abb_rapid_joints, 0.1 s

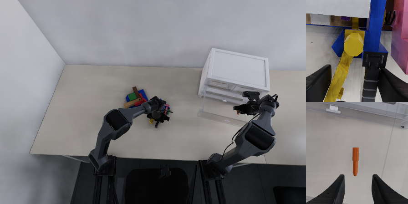R joints -46 99 -68 12 54 -42, 301 -491 138, 25 0 -97, -6 -100 -1, 32. L joints -50 120 -79 0 54 -27, 274 16 40, 0 2 -100, -31 -95 -2, 55. Camera -93 13 992, 46 2 -89, 3 -100 -1
T_ROB_R: MoveAbsJ [-46.0,98.8,-67.8,12.5,54.0,-42.3], vmax, fine, tool0;
T_ROB_R: g_MoveTo 31.9;
T_ROB_L: MoveAbsJ [-49.7,120.4,-79.4,0.4,54.2,-27.5], vmax, fine, tool0;
T_ROB_L: g_MoveTo 55.4;

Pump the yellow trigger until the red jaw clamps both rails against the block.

T_ROB_R: g_MoveTo 32.0;
T_ROB_L: MoveAbsJ [-48.5,119.4,-77.6,0.0,53.1,-23.6], vmax, fine, tool0;
T_ROB_L: g_MoveTo 78.1;
